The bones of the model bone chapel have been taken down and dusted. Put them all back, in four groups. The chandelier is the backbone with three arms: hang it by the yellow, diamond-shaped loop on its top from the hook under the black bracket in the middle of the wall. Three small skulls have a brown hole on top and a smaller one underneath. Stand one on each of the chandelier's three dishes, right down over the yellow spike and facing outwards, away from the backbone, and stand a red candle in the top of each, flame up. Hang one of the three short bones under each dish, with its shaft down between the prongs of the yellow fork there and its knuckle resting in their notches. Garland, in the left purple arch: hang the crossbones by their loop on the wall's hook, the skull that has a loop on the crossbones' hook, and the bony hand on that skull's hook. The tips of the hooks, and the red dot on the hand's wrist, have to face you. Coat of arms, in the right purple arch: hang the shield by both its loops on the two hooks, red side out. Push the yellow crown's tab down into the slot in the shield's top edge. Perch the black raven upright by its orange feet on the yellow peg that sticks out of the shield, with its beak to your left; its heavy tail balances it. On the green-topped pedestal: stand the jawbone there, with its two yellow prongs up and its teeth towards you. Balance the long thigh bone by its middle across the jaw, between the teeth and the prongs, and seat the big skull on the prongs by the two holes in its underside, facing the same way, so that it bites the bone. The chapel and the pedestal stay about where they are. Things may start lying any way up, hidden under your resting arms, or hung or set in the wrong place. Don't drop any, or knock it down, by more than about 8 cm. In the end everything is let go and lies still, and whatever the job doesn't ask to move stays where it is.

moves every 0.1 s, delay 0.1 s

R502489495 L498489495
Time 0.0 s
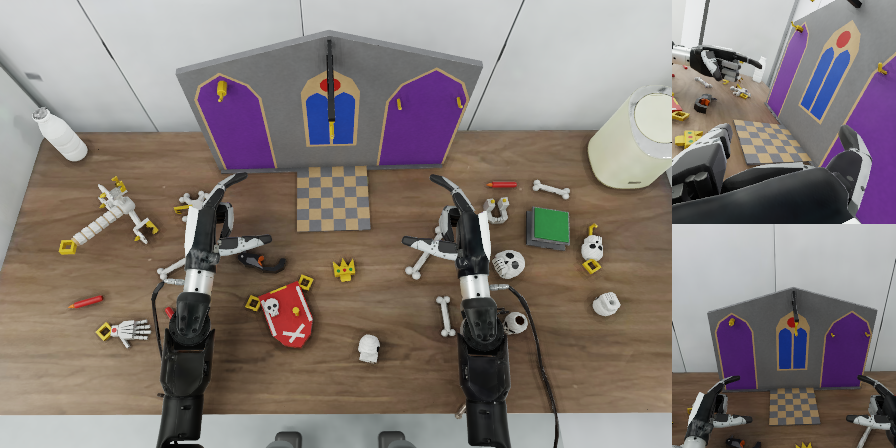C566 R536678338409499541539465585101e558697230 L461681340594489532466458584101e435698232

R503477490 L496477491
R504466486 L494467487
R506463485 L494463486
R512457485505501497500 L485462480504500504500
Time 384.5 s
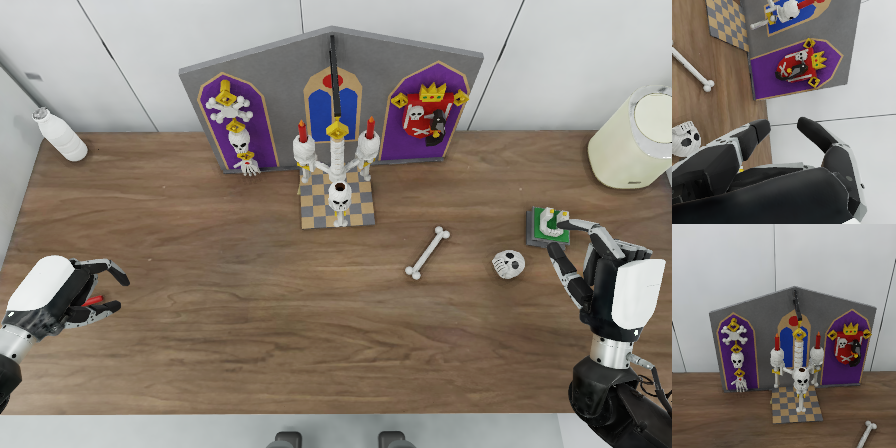C566 R578648313458537583511411545025e625650218 L403684300562579504522478595025e365629209

L471518499496490509500
L469518498496490509500
L472516498496491508500
L471516498495489508500
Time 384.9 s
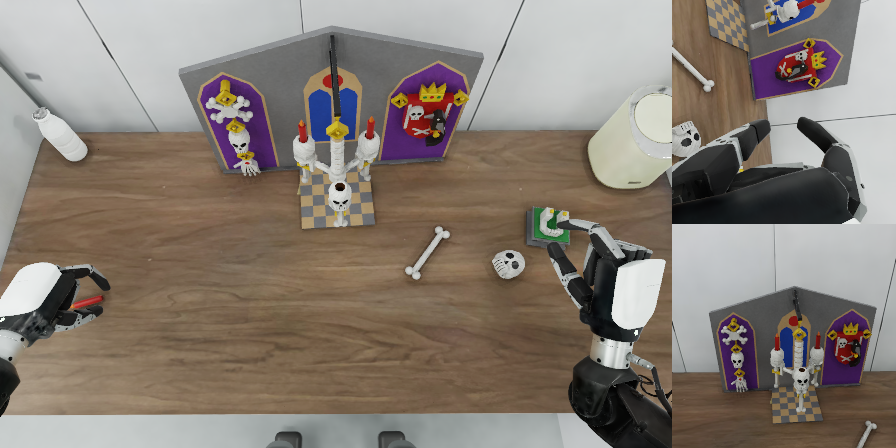C566 R578648313458537583511411545025e625650218 L392691300552585507512485598025e365629209

L469517498495488509500
L477513499496491507500
L479511499496491506500
L477510500496489506500
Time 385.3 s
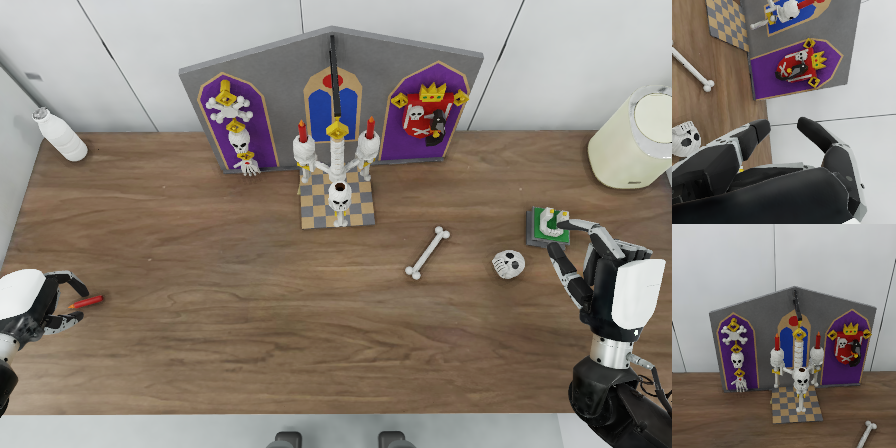C566 R578648313458537583511411545025e625650218 L382696299541591508499492600025e365628211

L478509500496490506500
L479504502496491509500e502444558
L478497507498491509500e507445563
L475495507498489510500e509450561
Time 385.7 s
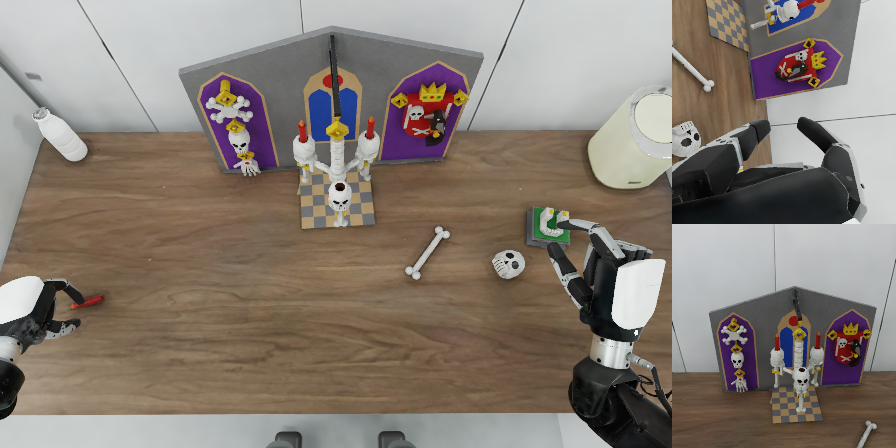C566 R578648313458537583511411545025e625650218 L380702298540592505491498600025e364622220

L470494505498488510500e511453557
L466491504498487511500e511456551
L463488505499487512500e512458548
L463486506499487512500
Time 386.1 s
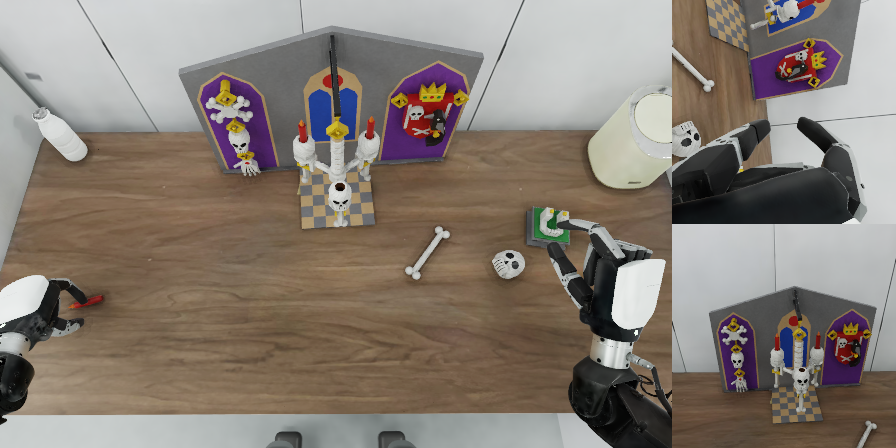C566 R578648313458537583511411545025e625650218 L377704297537593505484501599025e366616230

L465484508499488512500
L471484510500490511500
L479484511501494509500
L491486512502499505500
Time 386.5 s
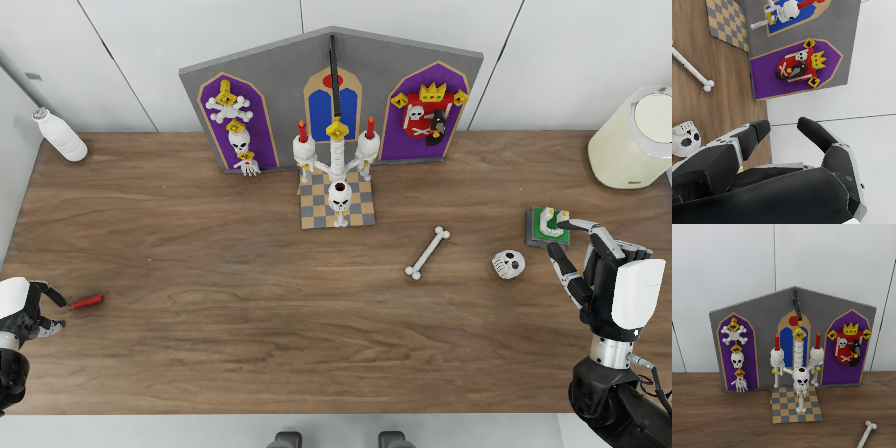C566 R578648313458537583511411545025e625650218 L368703297527596506472502596025e368609239

L499491510502501502500
L500496505
L500499502
hold
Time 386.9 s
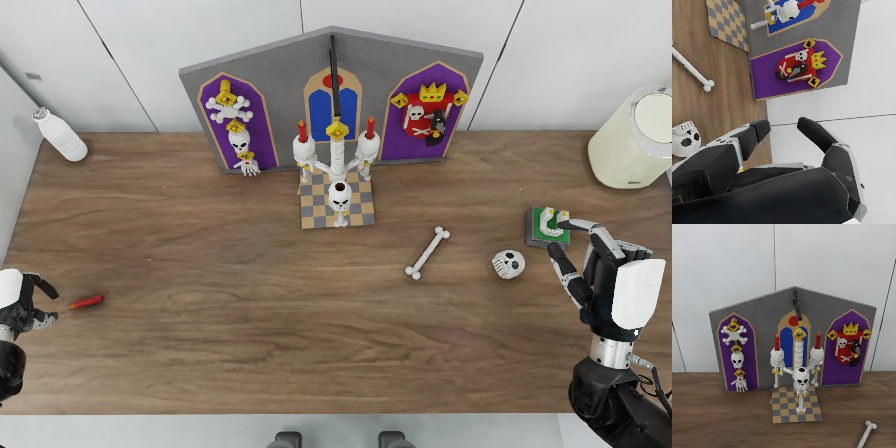C566 R578648313458537583511411545025e625650218 L368701299526596507473500596025e370607242

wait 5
L508507502500500500494
L514513503500501500494
L516513503
L514513500
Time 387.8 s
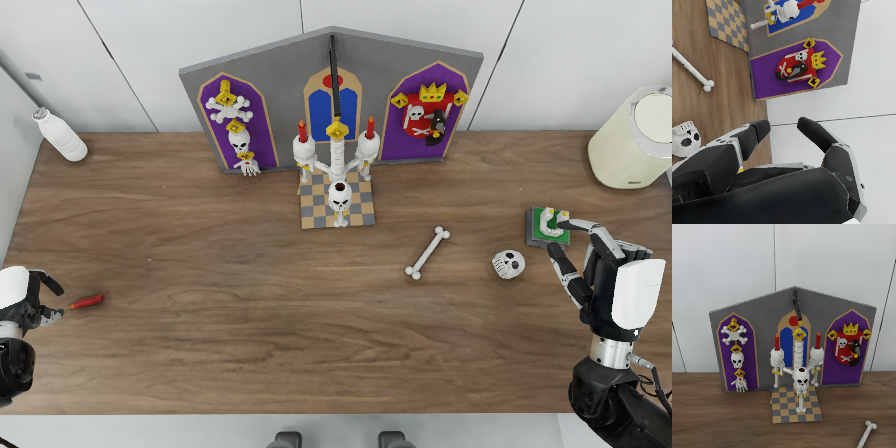C566 R578648313458537583511411545025e625650218 L371703302525596508473499596025e371609245

L512511500
L512510500
L510508500
L508507499
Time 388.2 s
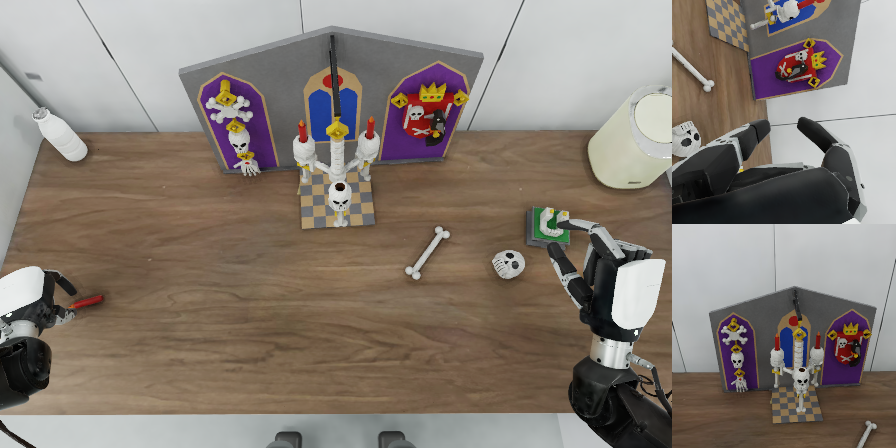C566 R578648313458537583511411545025e625650218 L374706303525596508473499596025e372611249

L508507499
L508508499
L509507500
L507506499
